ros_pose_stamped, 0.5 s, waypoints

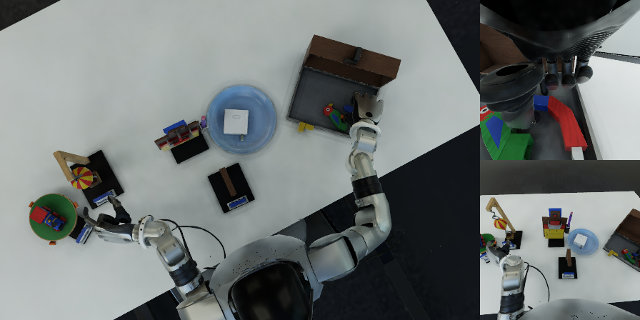R 269 -369 14, 20 18 -96, -69 73 -1, 30, tips -6 -68 137, -7 -112 134, 5 -76 88, 19 -80 86, 30 -85 75. L 293 287 93, 94 9 -33, -7 99 10, 50, tips -6 66 137, -7 130 135, 7 79 84, 22 81 85, 36 82 77. Camera 183 -22 1339, 6 -3 -100, -40 -92 0
right_pose: {position: {x: 0.2690, y: -0.3689, z: 0.0143}, orientation: {x: -0.368, y: 0.920, z: 0.047, w: 0.125}}
right_gripper: {position: 0.0301}
right_thumb: {thumb_x: -0.0063, thumb_y: -0.0685, thumb_z: 0.1367}
right_index: {index_x: -0.0066, index_y: -0.1124, index_z: 0.1342}
right_middle: {middle_x: 0.0051, middle_y: -0.0760, middle_z: 0.0875}
right_ring: {ring_x: 0.0193, ring_y: -0.0796, ring_z: 0.0856}
right_little: {little_x: 0.0303, little_y: -0.0848, little_z: 0.0752}
left_pose: {position: {x: 0.2935, y: 0.2870, z: 0.0932}, orientation: {x: 0.001, y: 0.816, z: 0.059, w: 0.574}}
left_gripper: {position: 0.0502}
left_thumb: {thumb_x: -0.0058, thumb_y: 0.0662, thumb_z: 0.1372}
left_index: {index_x: -0.0071, index_y: 0.1305, index_z: 0.1346}
left_middle: {middle_x: 0.0067, middle_y: 0.0787, middle_z: 0.0844}
left_ring: {ring_x: 0.0216, ring_y: 0.0810, ring_z: 0.0846}
left_little: {little_x: 0.0356, little_y: 0.0818, little_z: 0.0770}

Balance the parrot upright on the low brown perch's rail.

right_pose: {position: {x: 0.2694, y: -0.3669, z: 0.0126}, orientation: {x: -0.370, y: 0.920, z: 0.044, w: 0.121}}
right_gripper: {position: 0.0000}
right_thumb: {thumb_x: -0.0039, thumb_y: -0.0752, thumb_z: 0.1341}
right_index: {index_x: -0.0047, index_y: -0.1040, index_z: 0.1313}
right_middle: {middle_x: 0.0051, middle_y: -0.0759, middle_z: 0.0877}
right_little: {little_x: 0.0303, little_y: -0.0849, little_z: 0.0751}
left_pose: {position: {x: 0.2934, y: 0.2871, z: 0.0933}, orientation: {x: 0.001, y: 0.816, z: 0.058, w: 0.575}}
left_gripper: {position: 0.0544}
left_thumb: {thumb_x: -0.0057, thumb_y: 0.0665, thumb_z: 0.1371}
left_index: {index_x: -0.0070, index_y: 0.1301, index_z: 0.1347}
left_little: {little_x: 0.0356, little_y: 0.0819, little_z: 0.0769}
